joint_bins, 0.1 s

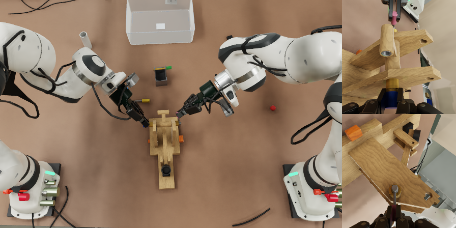R joints 85 11 -40 -142 97 113 79, 213 -36 184, -43 80 -42, -75 -6 66, 9. L joints -40 10 -2 -142 -76 116 89, 184 94 161, -60 -64 -48, -62 0 78, 20. Camera -239 -15 1154, 42 1 -91, 0 -100 -1

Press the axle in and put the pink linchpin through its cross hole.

128 128 128 128 128 128 127 0 128 128 128 128 128 128 128 0
